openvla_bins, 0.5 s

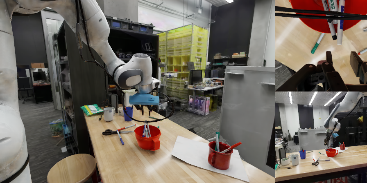R 49 124 761, 10 83 55, -98 -2 21, 34. Camera 432, -1 -98 -20

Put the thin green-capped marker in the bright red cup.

151 144 168 87 155 148 98
